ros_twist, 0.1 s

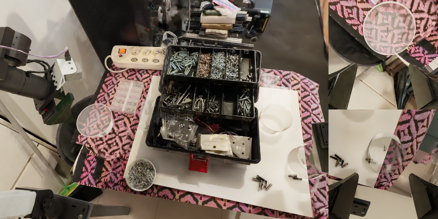R 267 -393 145, 38 14 -92, 33 -94 -1, 86. L 274 305 174, 27 -32 -91, -75 -66 1, 86. Camera 80 -86 646, 43 19 -88, 21 -97 -11

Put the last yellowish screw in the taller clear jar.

right_twist: {linear: {x: -0.003, y: 0.002, z: -0.004}, angular: {x: 0.00, y: 0.00, z: 0.00}}
right_gripper: {position: 0.087}
left_twist: {linear: {x: 0.000, y: 0.000, z: 0.000}, angular: {x: 0.00, y: 0.00, z: 0.00}}
left_gripper: {position: 0.087}
